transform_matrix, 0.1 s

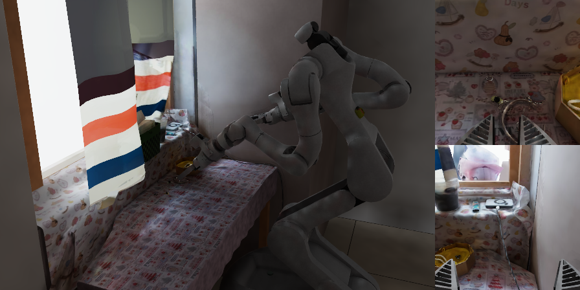R 334 -275 217, 93 -4 -37, -4 -100 1, 119. L 528 19 38, 72 -4 -69, -6 -100 0, 28. Camera -281 1666 847, 34 -87 -34, -93 -36 0
right matrix: 0.371 -0.042 0.928 0.334 -0.006 -0.999 -0.043 -0.275 0.929 0.011 -0.370 0.217; gripper: 0.119
left matrix: 0.687 -0.057 0.724 0.528 -0.040 -0.998 -0.041 0.019 0.726 -0.001 -0.688 0.038; gripper: 0.028

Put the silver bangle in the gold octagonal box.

left matrix: 0.691 -0.057 0.720 0.531 -0.040 -0.998 -0.041 0.019 0.722 0.000 -0.692 0.037; gripper: 0.020
